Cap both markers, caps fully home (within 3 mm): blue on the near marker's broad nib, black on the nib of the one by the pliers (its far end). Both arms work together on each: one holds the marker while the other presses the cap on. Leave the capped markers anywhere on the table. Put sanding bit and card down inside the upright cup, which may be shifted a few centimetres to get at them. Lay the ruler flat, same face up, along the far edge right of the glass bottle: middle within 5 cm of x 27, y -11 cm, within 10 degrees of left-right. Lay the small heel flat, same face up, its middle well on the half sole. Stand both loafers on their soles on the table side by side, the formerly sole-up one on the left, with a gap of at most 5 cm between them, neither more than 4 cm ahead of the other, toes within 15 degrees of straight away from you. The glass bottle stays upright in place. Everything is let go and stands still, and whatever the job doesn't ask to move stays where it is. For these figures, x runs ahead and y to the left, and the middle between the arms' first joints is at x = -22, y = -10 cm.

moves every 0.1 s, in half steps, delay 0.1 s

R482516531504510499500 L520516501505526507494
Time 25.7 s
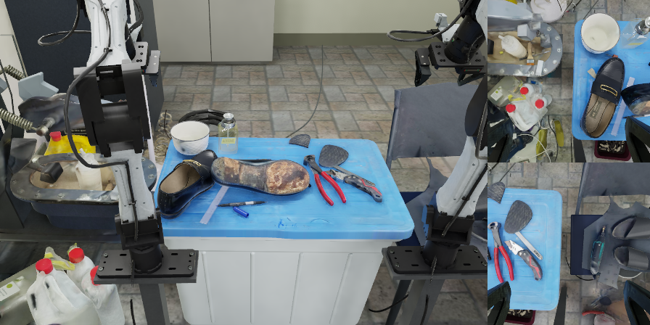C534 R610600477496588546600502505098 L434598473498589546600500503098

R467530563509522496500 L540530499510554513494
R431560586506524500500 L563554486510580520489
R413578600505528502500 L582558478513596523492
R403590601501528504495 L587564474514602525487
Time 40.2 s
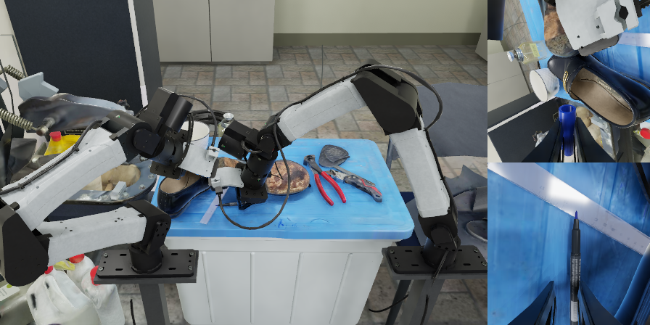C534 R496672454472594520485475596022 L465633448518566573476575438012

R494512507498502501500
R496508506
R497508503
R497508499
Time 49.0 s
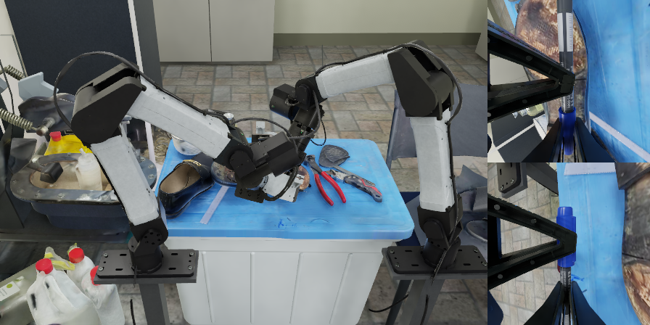C534 R516652449454578457507551586008 L506650452512563577475577441012

R486490497 L502494495496510495490
R486490497 L497494497496510495490
R488492498 L493494499496508495490
R493496503 L499498498496508495490
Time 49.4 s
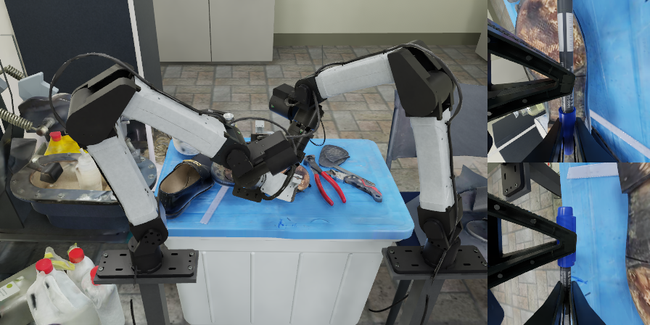C534 R515651448453576456507553584008 L505649452513564576473576441012

R497498503 L504500499497506493490
L506500498497506493490
L507502497497504493490
R503500503 L508502499497504493490
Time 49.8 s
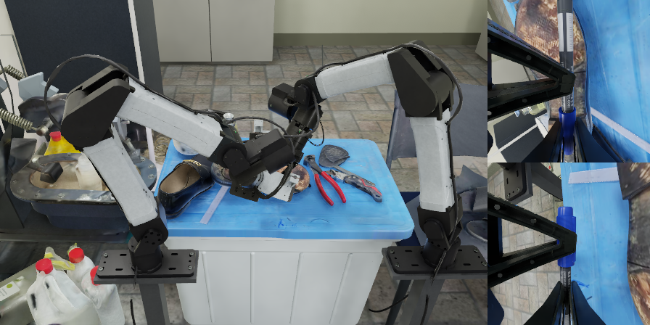C534 R514651448452576456507553584008 L504648452513564576472576441012

R503500503 L510502498497504493490
R503500503 L508502499497504493490
R503500503 L508502499497504493490
R503500503 L507502497498502494490
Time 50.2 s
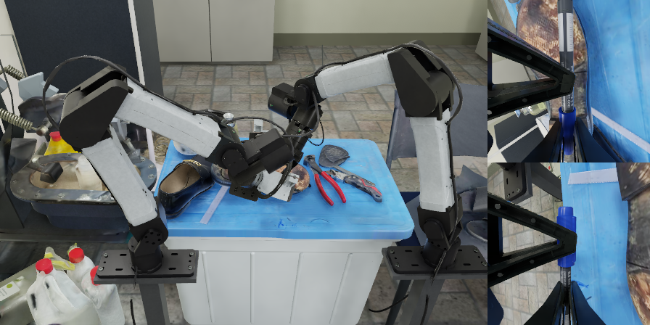C534 R514650448452576456507553584008 L504648452515563576472576442012

R503500501 L507502497
L507502497
L506502498
L506502498
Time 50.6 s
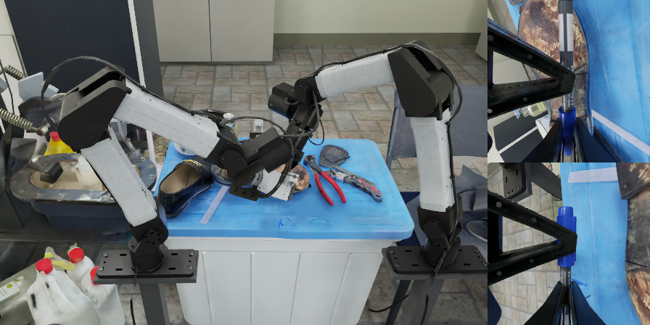C534 R514650449452576456506552585008 L505648452516563576473577442012

L504502499
hold
hold
L498500501
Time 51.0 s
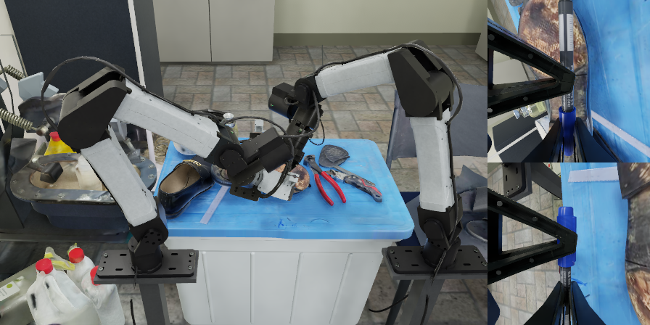C534 R514650449453576456506552585008 L505648452516563576473577441012

L494500500
L494500500497500499521
L496500500497502499521
L494498500500500500517
R511508500496508491492 L477500503504498509500
R513508499496508489492 L475500503504498511500
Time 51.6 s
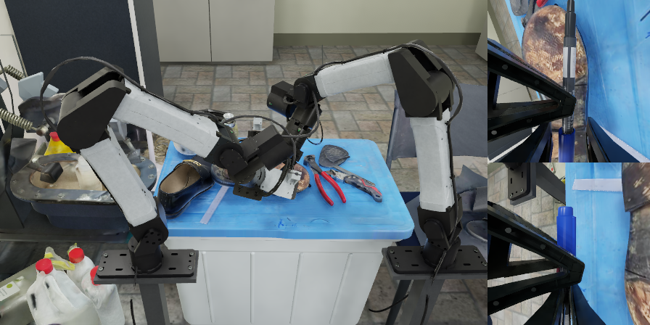C534 R513649449451575457500550586008 L507648451521565573476576440031

R513510499496508489492 L475500503504498511500
R513508499496506491492 L444484479499490518500
R511508500497506493492 L414470452495484526500
R553528513522506485492 L387458450486458508510
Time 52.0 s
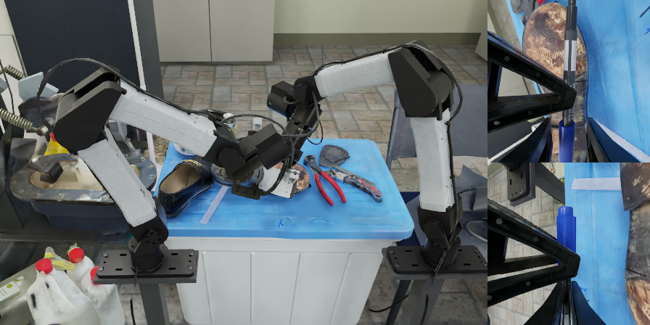C534 R513649449451575457502551586008 L505647450520566573476575439032

R593550527547506477492 L377450461480436487510
R641558523563506468492 L361458476475420475515
R660554529574506468492 L357466477469414471510
R666554526571502472492 L367468480466418468515
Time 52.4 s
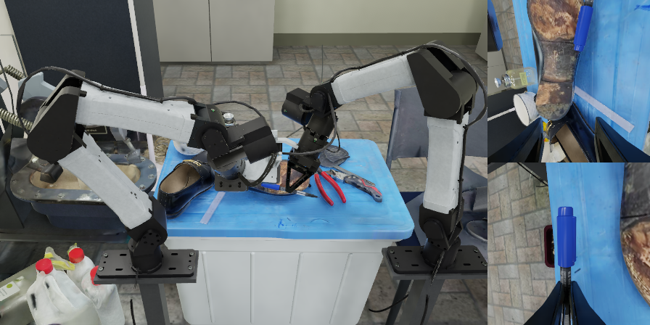C534 R528656447459586471511536593008 L492639443511571569502569428048

R663556521565500474492 L379466482461422468510
R638560516552500479492 L392460487459424462515
R614560510540500486492 L401458490458426459510
R568556514526498490492 L409454500457432457515
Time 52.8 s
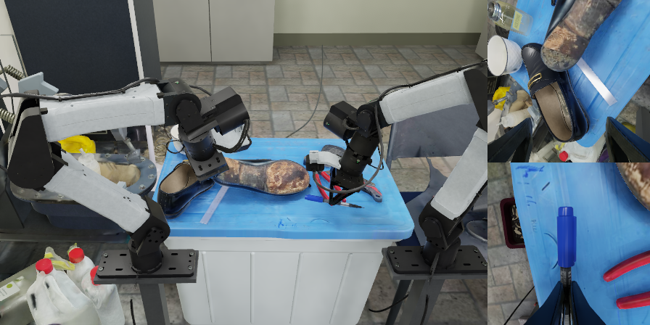C534 R553664445469595496517509598008 L475631444503581559550550429067

R536550514516496491492 L419452507457440457510
R513540512510494494492 L416448533460438458514
R511534506504494494492 L416448555462440459510
R512526504501496493518 L423460565462448465512
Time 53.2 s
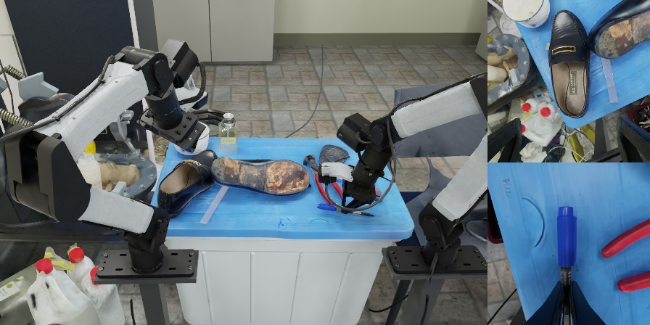C534 R559670446471596502518503598008 L458620452501587549589522459085

R510518503502496495518 L432468566467458470507
R509514501502496495515 L453476549474474478507
R511514500502496495500 L466480533481482484500
R509478501503498492500 L485488506488492492500
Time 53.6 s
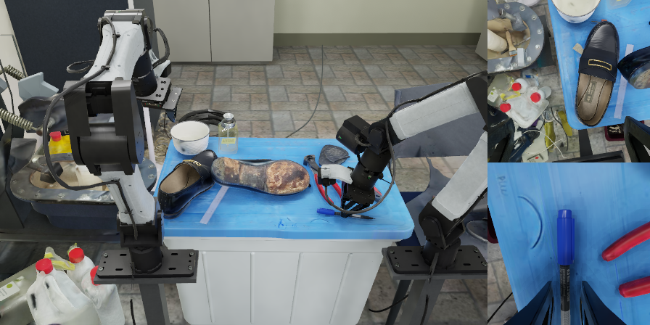C534 R559672446471596503517502599025 L444615466501593537599505486096

R508444503505498491500 L498496490490498496500
R454420529529500497513 L503504481488502496500
R399414555553500504513 L503506481488502498500
R360430554565496506521 L501504482489502500500
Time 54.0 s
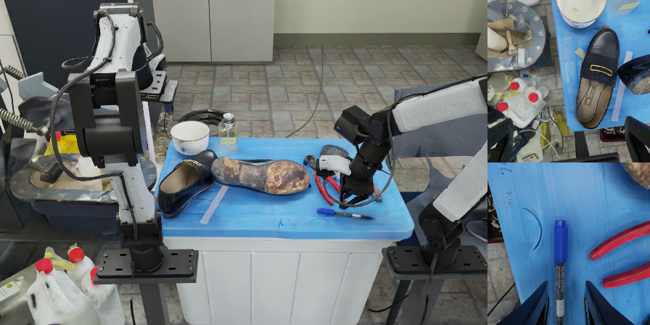C534 R555664448471595510514494599035 L443613468503593537599502488097

R349440558568500507515 L500504485489502500500
R340442562567502512522 L499504487491502499500
R334434564569504516514 L499504492494502500500
R333432561568500518521 L500502494
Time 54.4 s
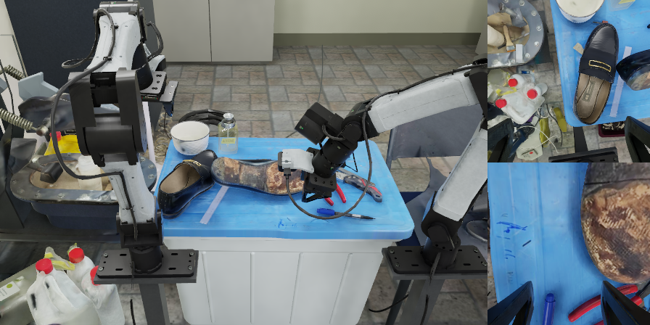C534 R531657451467589533503466594063 L443613467503594533599501488097

R330430555568496518514
R346440546561494517518
R363446540553494513511
R398460530540494510510
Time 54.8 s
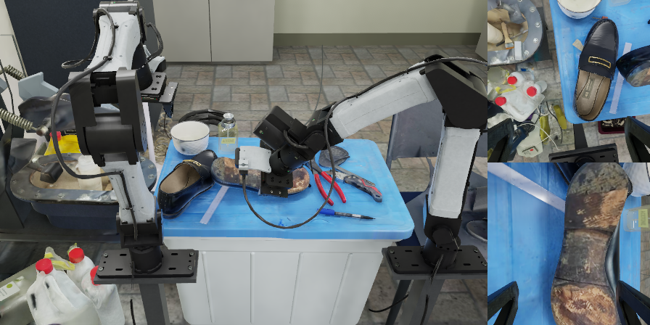C534 R506651455459575553500442582087 L443614466503595532599501487097

R423468524531496507500
R455476518521498504500
R474480515515502505500
R481482512510502504500
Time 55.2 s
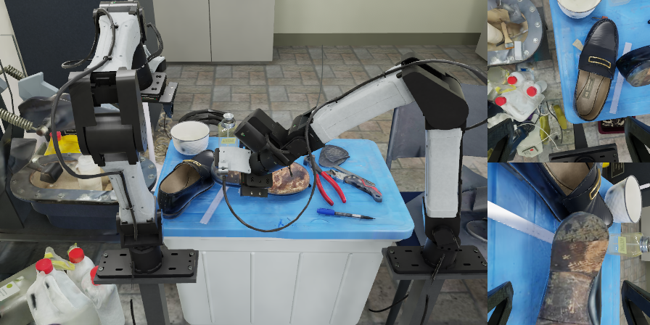C534 R496649457456568559498433575094 L443614466503595532599501487097

R483484511509502505500
R482486509509502505500
R484486509509502505500
R486488508506502504500
